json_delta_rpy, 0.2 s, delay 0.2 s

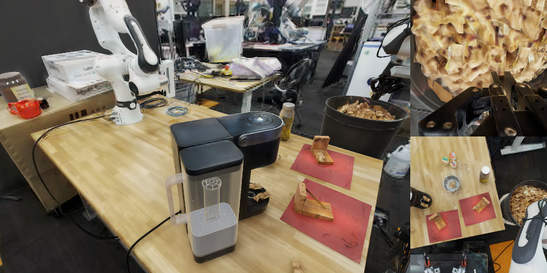R 500 -585 212, 25 -13 -96, 78 61 12, 12. Camera 264 598 542, 69 -52 -50, -61 -79 -2

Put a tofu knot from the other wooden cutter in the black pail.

{"arm": {"position": {"x": 0.4, "y": -5.2, "z": -8.5}, "rotation": {"roll": 0.1, "pitch": -0.3, "yaw": -0.3}, "grip": 0.54}}
